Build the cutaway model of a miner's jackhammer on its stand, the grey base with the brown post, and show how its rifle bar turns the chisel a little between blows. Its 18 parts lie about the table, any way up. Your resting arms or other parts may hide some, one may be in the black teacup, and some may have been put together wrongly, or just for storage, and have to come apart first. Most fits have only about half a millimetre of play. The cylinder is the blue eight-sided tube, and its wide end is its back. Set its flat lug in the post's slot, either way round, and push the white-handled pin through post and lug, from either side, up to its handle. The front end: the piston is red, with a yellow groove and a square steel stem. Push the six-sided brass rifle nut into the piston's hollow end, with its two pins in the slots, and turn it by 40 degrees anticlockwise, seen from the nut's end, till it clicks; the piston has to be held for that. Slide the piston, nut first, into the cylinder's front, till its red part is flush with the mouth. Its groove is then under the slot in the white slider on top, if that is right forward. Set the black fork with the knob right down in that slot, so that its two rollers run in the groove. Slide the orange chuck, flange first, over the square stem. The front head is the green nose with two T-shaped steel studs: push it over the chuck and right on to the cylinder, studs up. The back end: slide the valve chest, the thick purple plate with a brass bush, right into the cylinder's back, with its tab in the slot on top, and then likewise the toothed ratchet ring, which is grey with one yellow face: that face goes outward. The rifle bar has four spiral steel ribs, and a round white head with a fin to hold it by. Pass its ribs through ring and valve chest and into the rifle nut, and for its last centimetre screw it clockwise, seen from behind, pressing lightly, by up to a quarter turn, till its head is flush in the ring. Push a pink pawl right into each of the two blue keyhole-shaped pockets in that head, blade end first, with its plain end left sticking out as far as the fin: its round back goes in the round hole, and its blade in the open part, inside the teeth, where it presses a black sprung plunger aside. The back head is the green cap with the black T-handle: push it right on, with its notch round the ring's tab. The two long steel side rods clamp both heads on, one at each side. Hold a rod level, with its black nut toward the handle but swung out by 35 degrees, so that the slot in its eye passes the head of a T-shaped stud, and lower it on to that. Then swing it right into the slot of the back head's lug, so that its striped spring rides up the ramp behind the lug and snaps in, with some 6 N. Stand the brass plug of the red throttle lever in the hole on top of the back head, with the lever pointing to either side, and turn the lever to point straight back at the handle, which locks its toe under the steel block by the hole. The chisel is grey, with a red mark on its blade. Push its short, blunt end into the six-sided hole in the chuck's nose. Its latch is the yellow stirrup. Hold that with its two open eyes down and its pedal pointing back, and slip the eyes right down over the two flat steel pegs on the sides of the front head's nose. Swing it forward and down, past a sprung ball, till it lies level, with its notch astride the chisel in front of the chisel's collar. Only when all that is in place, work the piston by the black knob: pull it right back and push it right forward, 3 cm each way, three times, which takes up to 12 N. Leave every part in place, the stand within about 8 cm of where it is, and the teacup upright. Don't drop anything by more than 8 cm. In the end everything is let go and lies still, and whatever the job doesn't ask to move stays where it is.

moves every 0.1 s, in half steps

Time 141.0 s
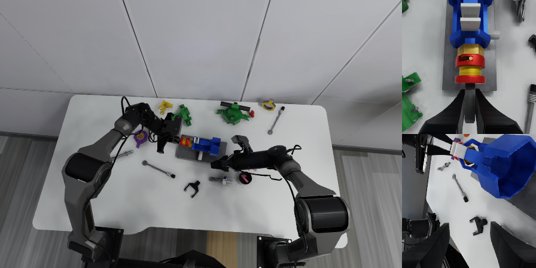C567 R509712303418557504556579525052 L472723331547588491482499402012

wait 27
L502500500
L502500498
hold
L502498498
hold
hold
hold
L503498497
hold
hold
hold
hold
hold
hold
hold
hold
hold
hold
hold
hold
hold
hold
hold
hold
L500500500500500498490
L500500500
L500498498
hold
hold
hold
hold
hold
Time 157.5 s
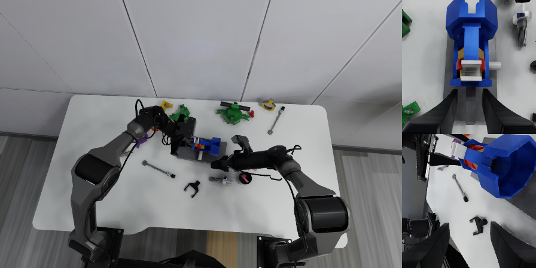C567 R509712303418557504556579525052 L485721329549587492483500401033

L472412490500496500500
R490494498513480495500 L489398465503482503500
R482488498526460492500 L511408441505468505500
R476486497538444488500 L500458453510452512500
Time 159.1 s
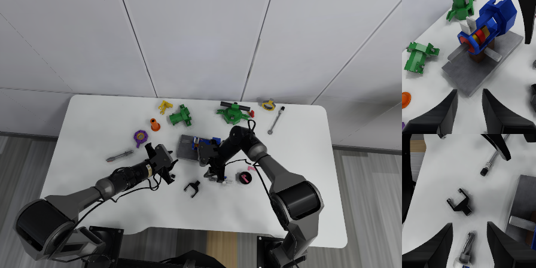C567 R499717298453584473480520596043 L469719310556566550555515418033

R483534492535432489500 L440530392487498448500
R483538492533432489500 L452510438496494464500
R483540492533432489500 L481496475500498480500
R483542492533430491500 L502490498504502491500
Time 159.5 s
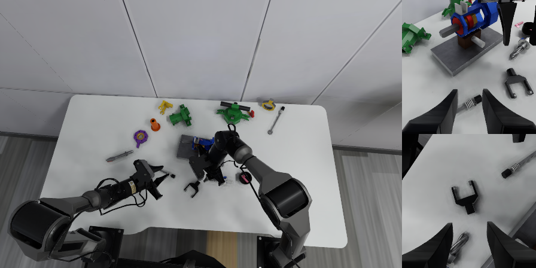C567 R497723295470591471445508583043 L461721300566557549560500420033

R484546490531430491500 L506496501
R488530497522452495500 L504500499
R493516505513476499500 L505502497
R493504511508492502500 L505502497
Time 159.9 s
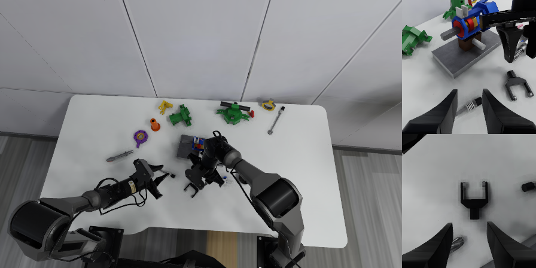C567 R496728293480594472426504567043 L462720300566556550560501420033

R493500513506498501500 L505504497
R495500513506500501500 L505504497
R495500513 L505502497
R495500511 L503504497
R495500511 L503504497
R495500511 L503504497
R495500511 L505504497
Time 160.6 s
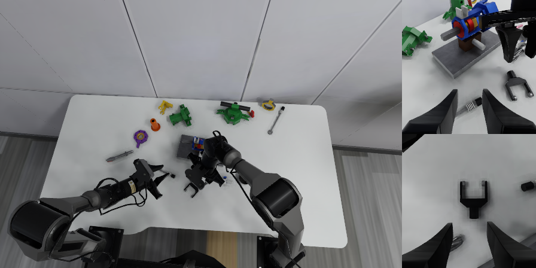C567 R496728293480594473425503566043 L462720300566556550560501420033

R495500511 L505504497
R496500509 L505504497
R496500507 L503504497
R499500504 L505504497
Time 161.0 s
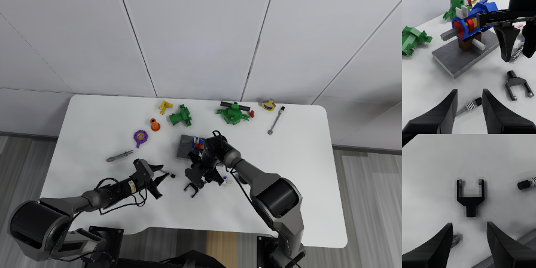C567 R495728294480595475425502567043 L462720300566556550560501420033

L505504497
L505504497
L503504497
L505504497
L503504497
L503504497
L503504497
L503504497
L503504497
L503504497
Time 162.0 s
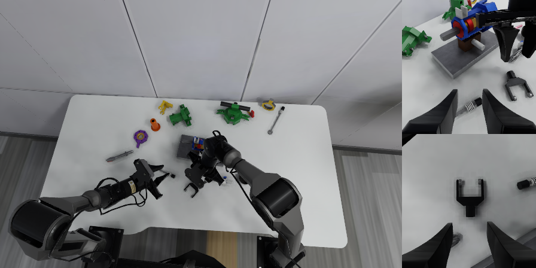C567 R495728294480595475425502567043 L462720300567556550560500420033

L503502497
hold
hold
R497516497504500501486
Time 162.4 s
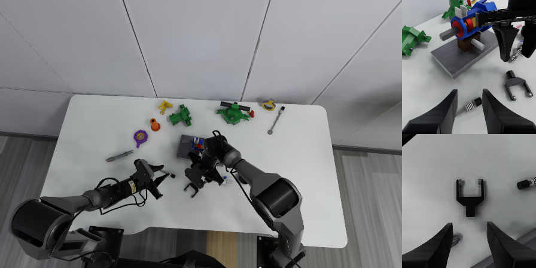C567 R495728294479595475426501567040 L462720300567556549559500420033

R495532497506500499486
R493544494508498500493
R494542490508498500500
R496536491506498499500
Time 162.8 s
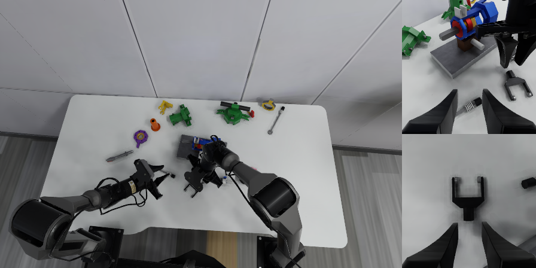C567 R495733294479596479426499567029 L462720300567556549559500419033

R495528493
R495524493
R496520491
R496520491
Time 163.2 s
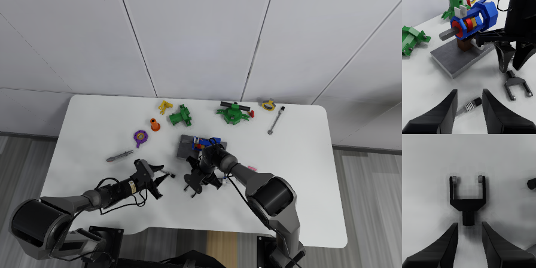C567 R494738294480596481426497567029 L462720300567556549559500419033

R496514491
R496514491
R496516491
R496512491
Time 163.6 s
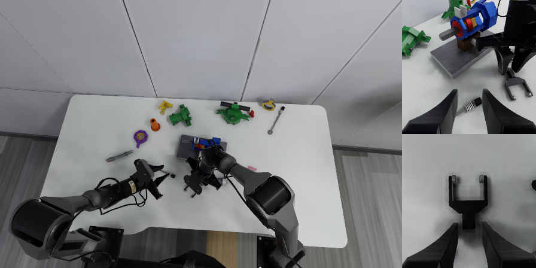C567 R494740294480596482425497567029 L462720300567556549559500419033

R496508491
R496504491
R496502491
R496502491
R497502493
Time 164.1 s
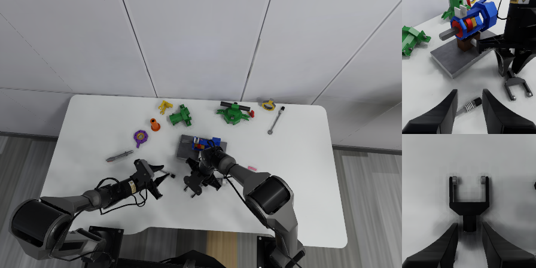C567 R494740293480596481425497566029 L462720300567556549559500419033

R497502495
R497502495
R497502495
R497500495
R497500495
R497500495
R499500496
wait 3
R498500498500500500470
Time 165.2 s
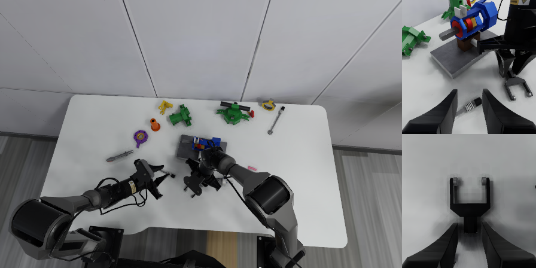C567 R494741293480596481425498566029 L462720300567556549559500419033

R498500500500500500470
R498500500500500500485
R498500500500500500485
R498500500500500500485
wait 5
R497466503498508502490
R494434507498514502490
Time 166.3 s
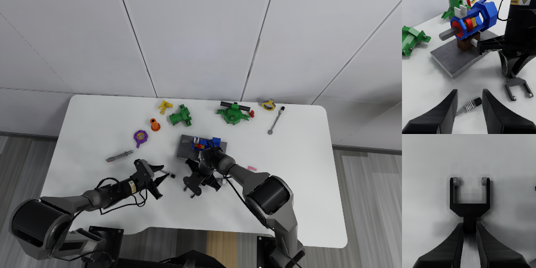C567 R493739292480596481426498567015 L462720300567556549559500419033

R489412514491538504490
R484402525488556506490
R484406527484570507490
R483410529482576508490
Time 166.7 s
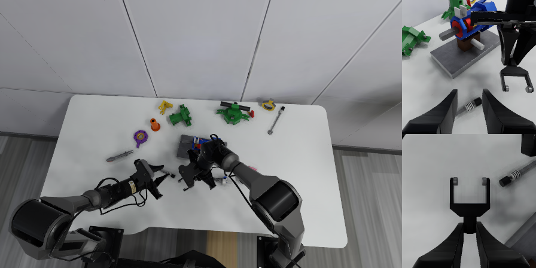C567 R490727295473594482449501586015 L462720300567556549559500419033

R486412528479576510490
R486412526477574511490
R488412524475574511490
R489414522473572512490
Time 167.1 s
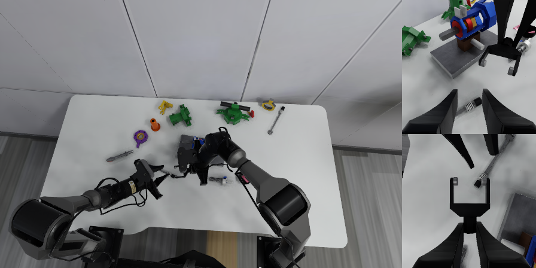C567 R487715299462591484488512599015 L462720300567556549559500419033

R491416521471572512490
R494418519470570514490
R496422520468570513490
R496424518466568513490
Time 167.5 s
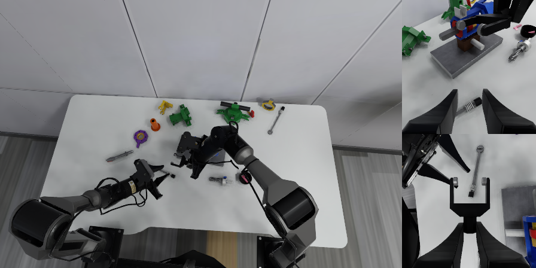C567 R485705302452587486526529592015 L462720300567556549559500419033

R496428518464568512490
R498430516462566514490
R499432514460566514490
R501436515460564514490
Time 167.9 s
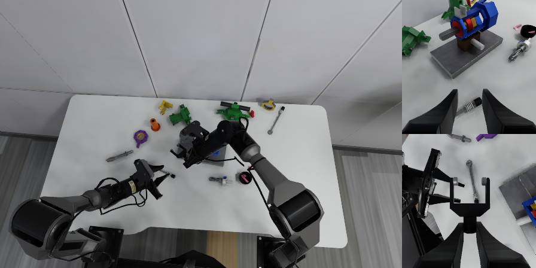C567 R484697304443581488555549568015 L462720300567556549559500419033

R501440515458562515490
R500442516458560515490
R500446516456560515490
R502448517453558516490
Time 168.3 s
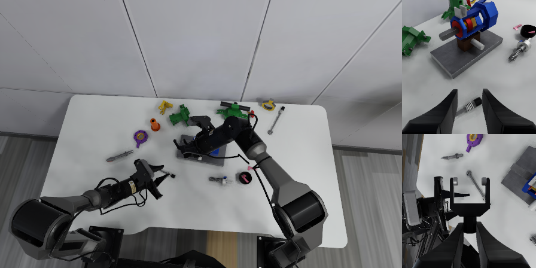C567 R483692306436576490569563536015 L462720300567556549559500419033

R502450517453556516490
R502454517451556518490
R502456517451554518490
R504460517449554517490
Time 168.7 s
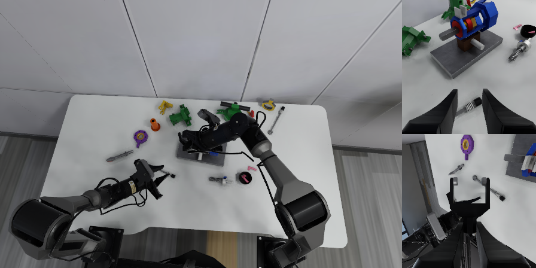C567 R483687310427568492568572488015 L462720300567556549559500419033

R506468518447552517490
R506474518447552519490
R505478522447550519490
R507482524446550521490
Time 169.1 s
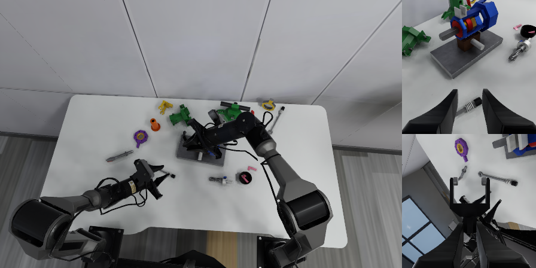C567 R483684312420559494553567449015 L462720300567556549559500419033

R508488528446550521490
R509496531444550520490
R511502533444548520490
R512508536442548522490
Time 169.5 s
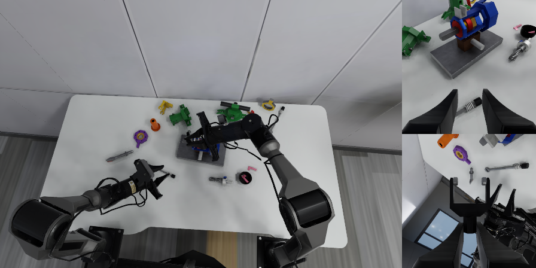C567 R483684316414551500532553422015 L462720300567556549559500419033

R516514538442548522490
R518520539442548522490
R522526540444548522490
R525532543443548524490
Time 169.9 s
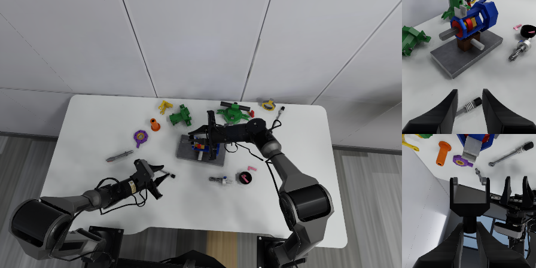C567 R485688321410543508504526404015 L462720300567556549559500419033

R524540538450542520490
R524544532459534517490
R516528520477522511490
R512512511488512506490
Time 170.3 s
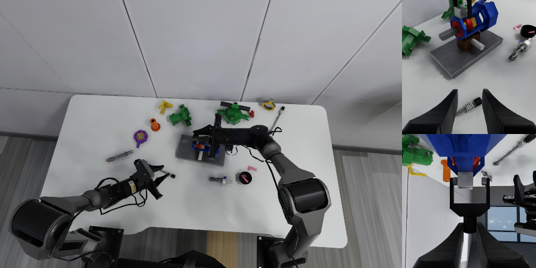C567 R488696326409538517483502402015 L462720300567556549559500419033

R507498506497504503490
R505494503
R505492503
R505492503
R505492503
R505492503
R503492503
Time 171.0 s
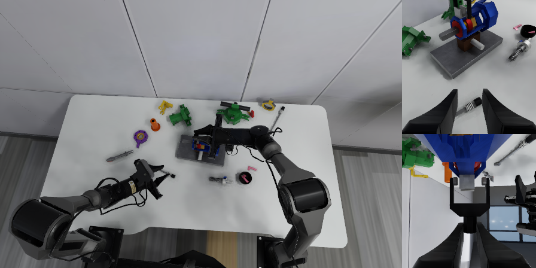C567 R489697327409538518481500402015 L462720300567556549559500419033

R502492500
R500494500
R500494500
R500492498
R500494498
R500494498
R498494498
R498494498
R498494498
R498494498
R498494498
R498494498
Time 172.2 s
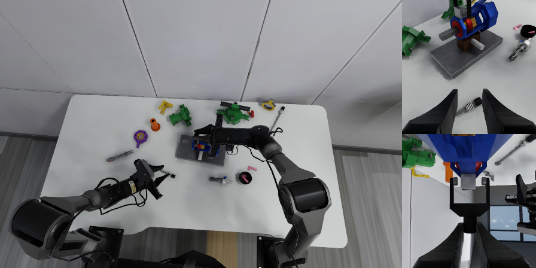C567 R489696327409538518481500402015 L462720300567556549559500419033

R500494500
R500496500
hold
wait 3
R500504502502498502490
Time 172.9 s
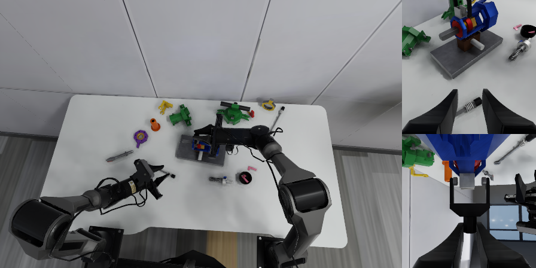C567 R489696327409537518481500402015 L462720300567556549559500419033

R497508503502496502490
R497508503
R497514503
R500516502
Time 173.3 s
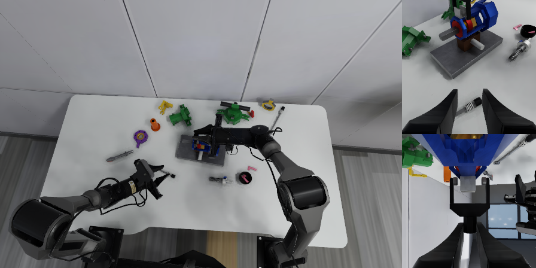C567 R489697327408536516482500402015 L462720300567556549559500419033

R500518502
R500514500
R500512500
R500512498
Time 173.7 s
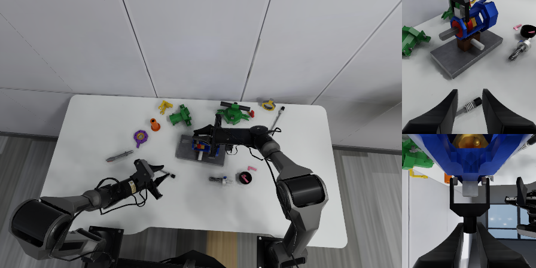C567 R489699328408536517482500402015 L462720300567556549559500419033

R500512498
R500510498
R501508496
R501508496
R501508496
R501508496
R501508496
R501508496
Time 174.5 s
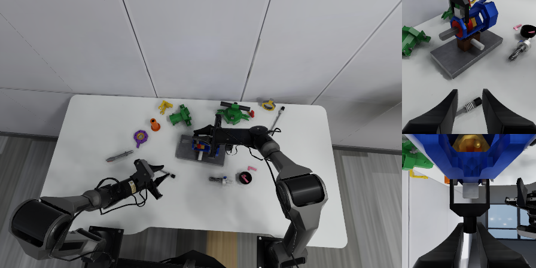C567 R489699328408536517483501402015 L462720300567556549559500419033

R501508496
R500506498
hold
hold
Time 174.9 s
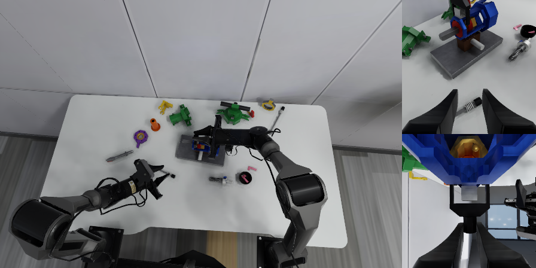C567 R489700328408536516483500402015 L462720300567556549559500419033

hold
R500504500
R502508498
R502510500
R500512500
R500514500
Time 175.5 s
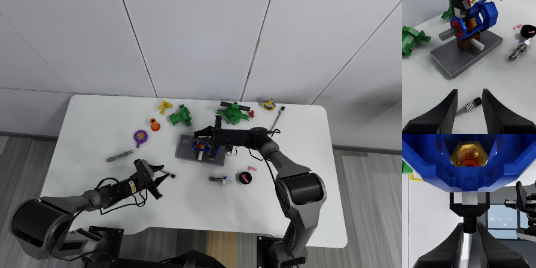C567 R489701328408536516483500402015 L462720300567556549559500419033

R500518500
R500512498
R500514498
R500516500502500500490
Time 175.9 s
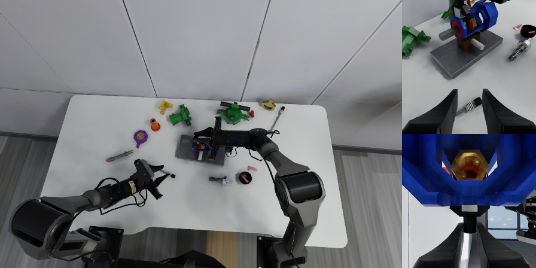C567 R489703328408536517483501402015 L462720300567556549559500419033

R500514500
R500516498
R498516498
R498516498
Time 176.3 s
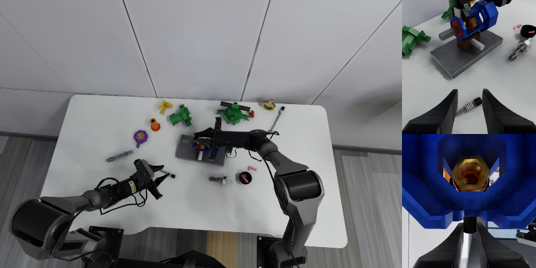C567 R489704328408535517482501402015 L462720300567556549559500419033

R500514498
R500514498
R500514498
R498514498
R498514498
R500514500
R500514500
R500514500
R502514500
R500508498498500500490
R498504498
R498504498
R498504498
R500504498
R500504498
R500504498
R498504498
R498504498
R500504498
R500504498
R498504498
R500504498
R500506498
R500504500
R498504498
R500504498
R500504498
R500504500
R500504498
R500504498
R500504498
R498504498
R498504498
R500504500
R500504500
R500504500
R500504498500500500523
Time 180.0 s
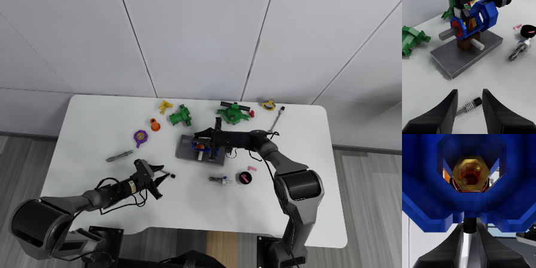C567 R489705328407534517482501402018 L462720300567556549559500419033

R500504498500500500523
R500504498500500500517
R500498502
R500496502
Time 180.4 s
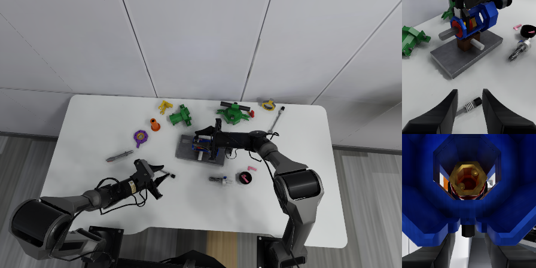C567 R489706327407534517482500402037 L462720300567556549559500419033

R498496502
R498496502
R500496502
R500494502
R500494502
R500494502
R500496502
R500496502
R500496502
R500496502
R500496502
R500496502
R500496502
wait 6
R536476486505496497500 L479504549503486497506
R573454469510494494500 L460508596508474492506
R561436440526482483500 L444508631513464489509
R527432416539472474500 L438502648517460487506
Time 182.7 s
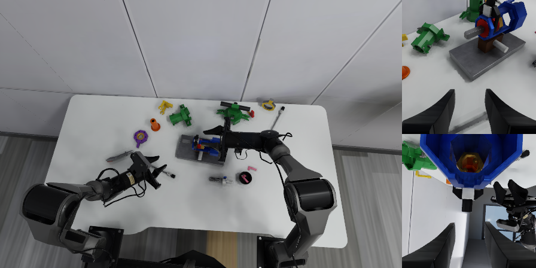C567 R497697323408536517486510401037 L456724312562553558569499427042

R500452402547466465500 L430502648517460487509
R492474398550466460500 L424504645517460487506
R499502405551468456500 L419506642519458488500
R505518413551470454500 L417508639519458488500
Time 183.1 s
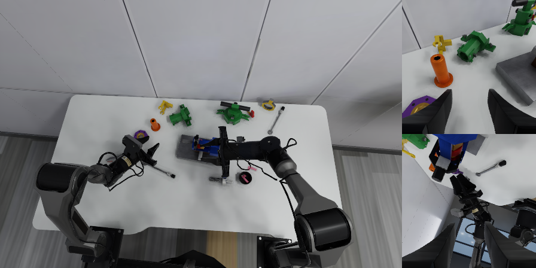C567 R496691307414550511510537408037 L445727335551544574583499444049

R514528421552468452500 L441502597514470493500
R519532426553468455500 L467494554509484496500
R525536436555468455500 L487490522504494499500
R529536443557468457500 L493492513
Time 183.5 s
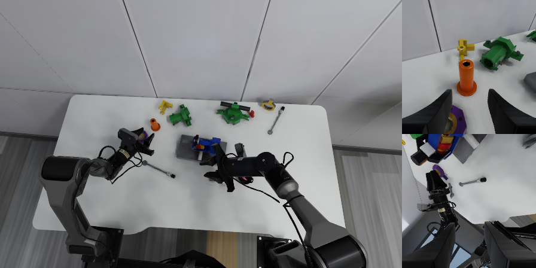C567 R497695295424564512533554423037 L439728343545541580587499451049

R537538455557470457500 L495492511
R543538465559470458500 L495492511
R550540480559472456500 L495492511
R557538494561472456500 L495492511
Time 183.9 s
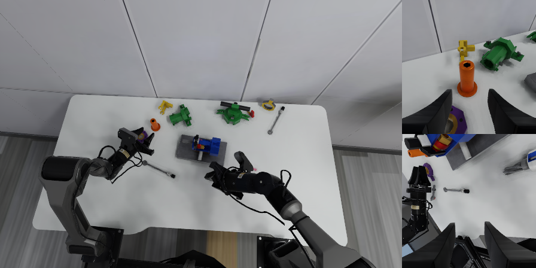C567 R504701287438576521561563452037 L439727343545540580587500452049

R562536508561474456500 L496494509
R565532519562474454500 L497496505
R567526529562476454500
R569522538562476454500
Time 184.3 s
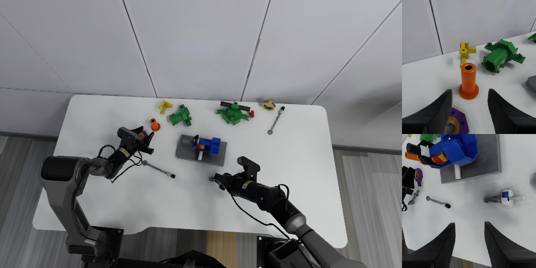C567 R514707288452580537580557481037 L439727344544539581588500452049

R568514544563476455500
R567510548563474455500
R564502551563474455500
R562498553562472454500
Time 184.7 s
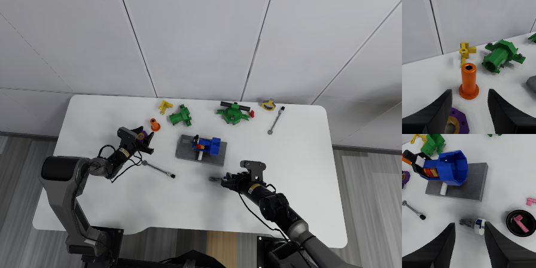C567 R525711295464575555592538508037 L439727344544539581588500452049

R556496552562470454500
R549494546559466456500
R537502535554458459500
R523512524548452462500
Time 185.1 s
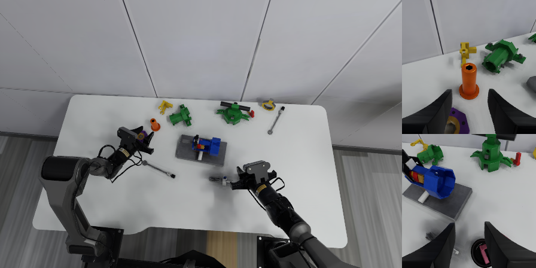C567 R535712302470564571594508532037 L439727344544539581588500452049

R500524498537444473500
R487534477526438483500
R471540446512436501500
R458542423499436514500
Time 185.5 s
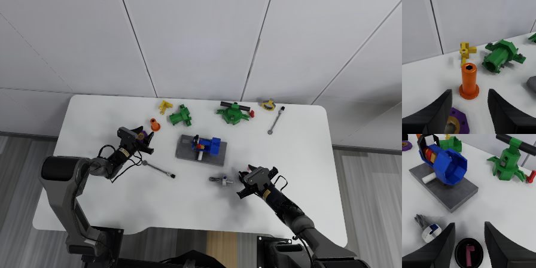C567 R536717300458559569583493555037 L439727344544539581588500452049

R461526438496454516500
R470510460497474512500
R482500482500490508500
R490498490499496506500
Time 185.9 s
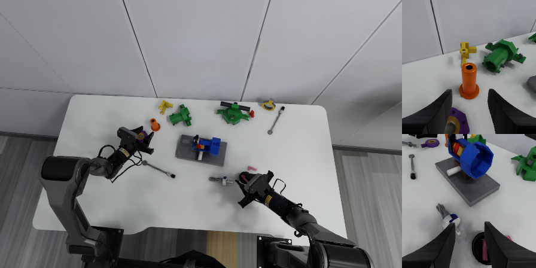C567 R532720293444557560572499569037 L439727344544539581588500452049

R490500492499496504500
R492500492499496504500
R492498492499496504500
R492500492499496504500
R492498492499496504500
R492498492499496504500
R492498492499496504500
R492498492
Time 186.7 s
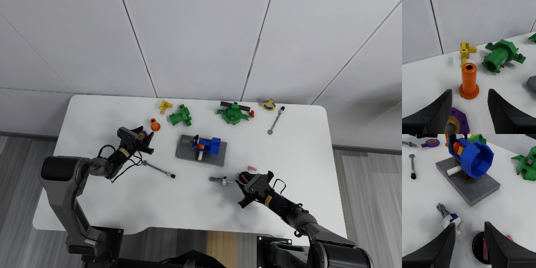C567 R532720293444557559572499569037 L439727344544539581588500452049

R491498494
R491498494
R491498494
R491498494
R491498494
R491498494
R491498494
R491498494
R491498494
R491498494
R491498494
R493500494
R495500495
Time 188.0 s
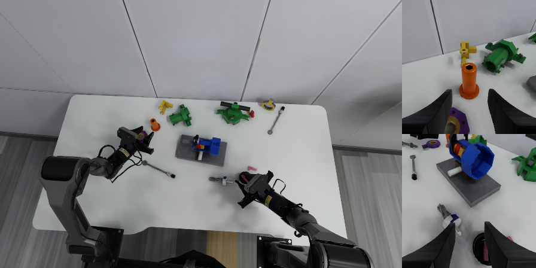C567 R532720293443557559572499570037 L439727344544539581588500452049

R495500495
R495500495 L507506514502500498489
R495500495 L514510528502500498489
R495500495 L519516535503500497493
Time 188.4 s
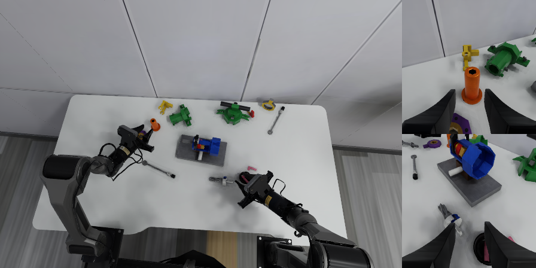C567 R532720293443557559571499570037 L439726347543538582588500453039

R495500495 L520520531
R495500495 L519520525
R495500495 L516518518
R495500495 L515518514
